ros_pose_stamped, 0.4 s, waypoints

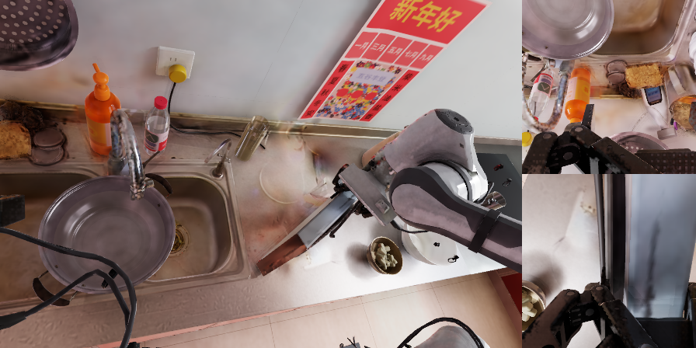R 405 -316 226, 0 0 -100, 85 52 0, 55. L 352 373 401, 50 1 -86, -3 100 0, 88. Camera 158 195 828, 45 -40 -80, -20 -92 35
right_pose: {position: {x: 0.4049, y: -0.3165, z: 0.2265}, orientation: {x: 0.491, y: 0.871, z: 0.001, w: 0.000}}
right_gripper: {position: 0.0549}
left_pose: {position: {x: 0.3523, y: 0.3729, z: 0.4011}, orientation: {x: -0.013, y: 0.966, z: 0.002, w: 0.260}}
left_gripper: {position: 0.0878}

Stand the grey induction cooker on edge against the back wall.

right_pose: {position: {x: 0.4238, y: -0.3279, z: 0.2492}, orientation: {x: 0.508, y: 0.862, z: 0.001, w: 0.002}}
right_gripper: {position: 0.0154}
